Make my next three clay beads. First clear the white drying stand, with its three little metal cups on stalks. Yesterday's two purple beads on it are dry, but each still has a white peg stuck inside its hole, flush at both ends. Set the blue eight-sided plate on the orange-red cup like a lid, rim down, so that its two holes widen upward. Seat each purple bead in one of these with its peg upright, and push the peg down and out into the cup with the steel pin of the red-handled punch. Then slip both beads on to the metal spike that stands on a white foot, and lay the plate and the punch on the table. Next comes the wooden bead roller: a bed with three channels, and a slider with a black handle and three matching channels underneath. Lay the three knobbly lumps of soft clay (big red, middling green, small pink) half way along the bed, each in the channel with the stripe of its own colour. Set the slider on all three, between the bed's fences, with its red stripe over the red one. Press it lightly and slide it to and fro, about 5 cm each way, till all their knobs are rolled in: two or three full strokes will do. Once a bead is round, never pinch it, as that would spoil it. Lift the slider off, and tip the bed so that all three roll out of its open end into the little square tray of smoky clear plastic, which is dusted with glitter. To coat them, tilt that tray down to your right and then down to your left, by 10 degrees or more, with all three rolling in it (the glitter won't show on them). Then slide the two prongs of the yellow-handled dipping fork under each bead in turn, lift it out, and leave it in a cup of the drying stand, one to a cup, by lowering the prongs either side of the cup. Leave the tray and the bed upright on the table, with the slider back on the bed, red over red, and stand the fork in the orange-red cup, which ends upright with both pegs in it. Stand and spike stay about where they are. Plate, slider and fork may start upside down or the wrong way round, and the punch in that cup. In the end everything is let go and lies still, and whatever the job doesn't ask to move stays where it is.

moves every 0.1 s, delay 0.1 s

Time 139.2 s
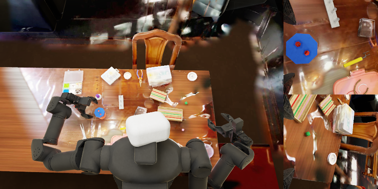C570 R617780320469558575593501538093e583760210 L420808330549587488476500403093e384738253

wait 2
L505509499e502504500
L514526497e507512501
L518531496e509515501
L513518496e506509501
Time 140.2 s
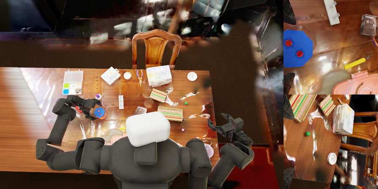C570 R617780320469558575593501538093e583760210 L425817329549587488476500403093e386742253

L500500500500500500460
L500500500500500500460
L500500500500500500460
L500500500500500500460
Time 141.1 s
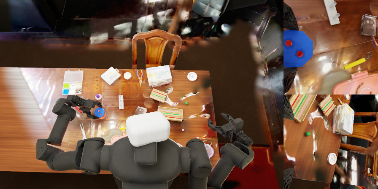C570 R617780320469558575593501538093e583760210 L425817329549587488476500403072e386742253

L500492500
L499491500
L499487500e492486500
L499484500e490483500
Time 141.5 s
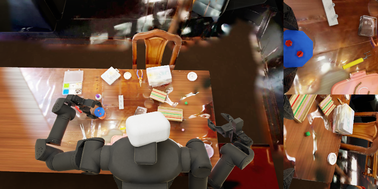C570 R617780320469558575593501538093e583760210 L425813329549586489477500403072e385739253

L490474504
L484464509
L479457515
L479456516e487470511
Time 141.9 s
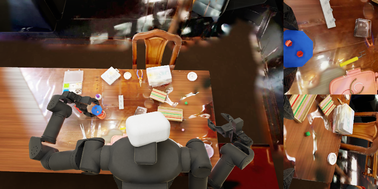C570 R617780320469558575593501538093e583760210 L420801332549586487476499403072e381732255

L479457516e486466512
L477458514
L487476508
L495491505e497491503
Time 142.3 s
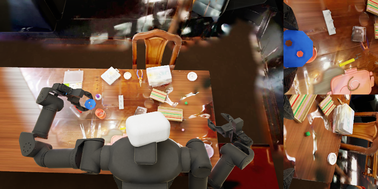C570 R617780320469558575593501538093e583760210 L414786337549587488476500403072e378723259

Le498495501
hold
hold
hold
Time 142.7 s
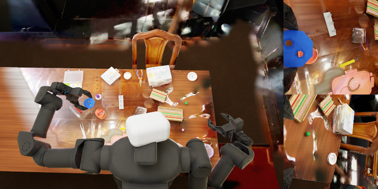C570 R617780320469558575593501538093e583760210 L414786337549587488476500403072e378723259

L499505503500498500490e501504499
L496518511502491499490e505517496
L493535520503482498490e512534492
L489552523503474497490e520548489
L486564522502469497490e528555487
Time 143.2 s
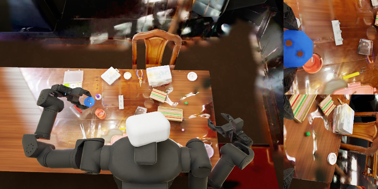C570 R617780320469558575593501538093e583760210 L410799345550587503499504400072e382733257

L484572514500467497490e535555486
L486574504498468497490e538551486
L489570495497471498490e538543487
L494558489496477499490e533532489
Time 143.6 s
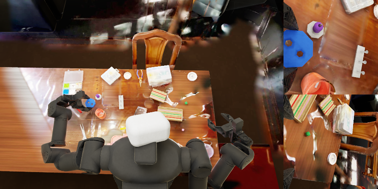C570 R617780320469558575593501538093e583760210 L404825349546586522538503407072e393750252

L498536490497486499490e521519494
L500514496499495499490e509508498
L498502500
L498499501
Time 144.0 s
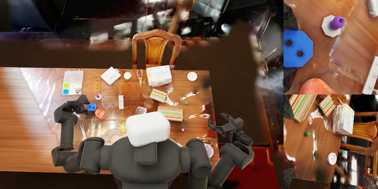C570 R617780320469558575593501538093e583760210 L403837346543587526552500415072e401758249

hold
hold
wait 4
L500500500500499500517
L500500500500499500517
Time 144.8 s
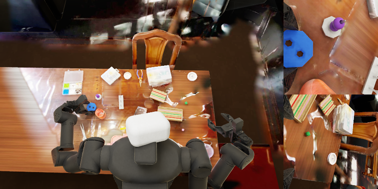C570 R617780320469558575593501538093e583760210 L402837346542587526553500415072e401758249

L501500500500500500515
L500501499500500500508
hold
hold
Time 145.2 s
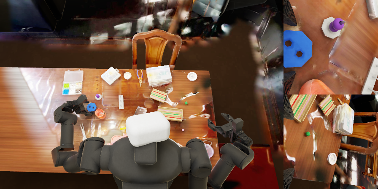C570 R617780320469558575593501538093e583760210 L402837346542587527553500415088e401758249

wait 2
L500478499
L500455500
L498464503
L499487502
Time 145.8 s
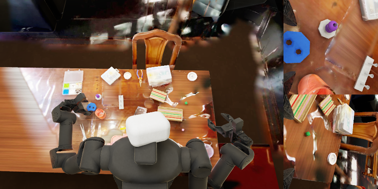C570 R617780320469558575593501538093e583760210 L402826347542586527553501415088e399757247

L501501498
hold
hold
R500500500500500500460
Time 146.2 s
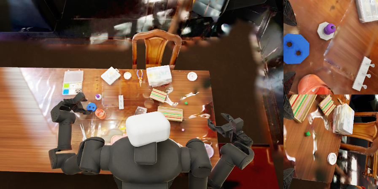C570 R617780320469558575593501538093e583760210 L402826346542587527553500415088e399756247

R500500500500500500460
R500500500500500500460
R500500500500500500475
R500500500500500500490
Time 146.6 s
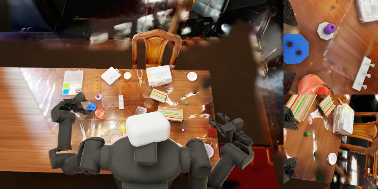C570 R617780320469558575593501538049e583760210 L402826346542587527553500415088e399756247

hold
hold
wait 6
R497502502500499500500e501500501
R488508506499495499500e502501503
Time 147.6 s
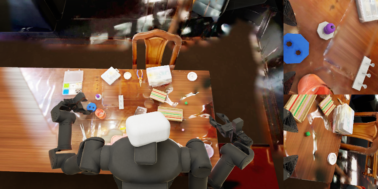C570 R617780320468558575593501538046e583761211 L402826346542587527553500415088e399756247

R476516511499489498500e504502505
R461524515498484497500e506503508
R449532515497480497500e507503510
R437536512497475496500e508503511
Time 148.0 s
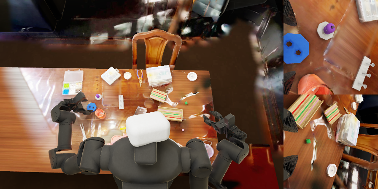C570 R603789326457562566583498556046e585761213 L402826346542587527553500415088e399756247

R429542505496472495500e508503512
R421545495496469495500e508503512
R418546485496467495500e508503512
R421546474495466495500e508503511
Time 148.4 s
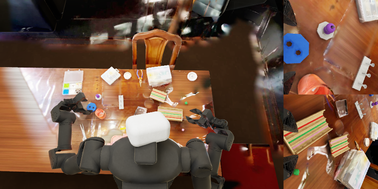C570 R578804326442568544557495582046e588762217 L402826346542587527553500415088e399756247

R425543465495467495500e507502511
R434539459496469496500e506501508
R444534455497471497500e505501507
R457528458497476497500e504501505
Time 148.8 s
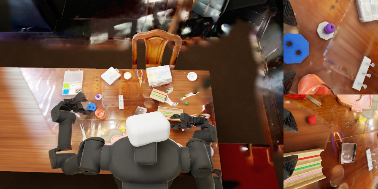C570 R547823311434575508509497600046e591763220 L402826346542587527553500415088e399756247

R469520466497482497500e503500504
R482511479498489498500e502500503
R493505491500495500500e501500501
R499502498
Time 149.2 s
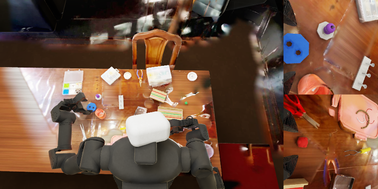C570 R538828302436576495492500600046e592763221 L402826346542587527553500415088e399756247

hold
hold
hold
R495507499e497502501
R484520497e492505503
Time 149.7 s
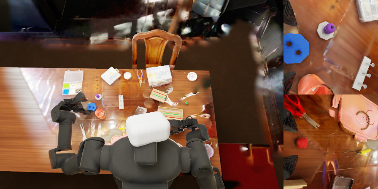C570 R538829302436576495492499600046e592763222 L402826346542587527553500415088e399756247

R479523496e490506504
R486512497e493504503
R495502500
R499499502
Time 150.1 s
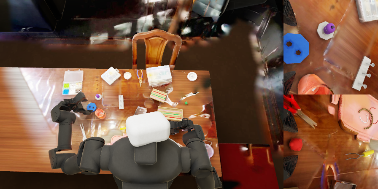C570 R533835301436576495492500600046e589764222 L402826346542587527553500415088e399756247

hold
hold
hold
hold
R499500500500500500472
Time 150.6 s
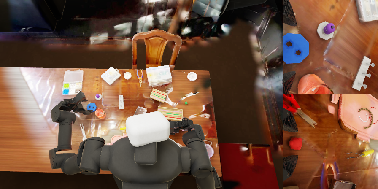C570 R533835301436576495492500600046e589765222 L402826346542587527553500415088e399756247

R499500499499500500472
R499500499499500500479
R500500500500500500492
R500500500500500500493
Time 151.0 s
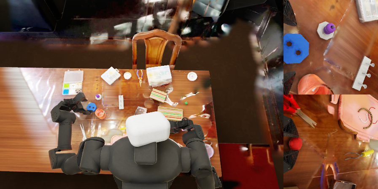C570 R533835301436576495492500600025e589765222 L402826346542587527553500415088e399756247

R500500500500500500494
R500500500500500500504
R500485500500500500490
R500470500
R505459510501500500504
R511457518e520496513
R515455525e528495522
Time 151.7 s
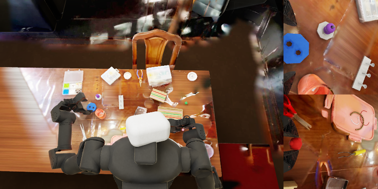C570 R534821304435576494493502600025e591764224 L402826346542587527553500415088e399756247

R517456524
R509473515
R503490508e508498506
Re506497501
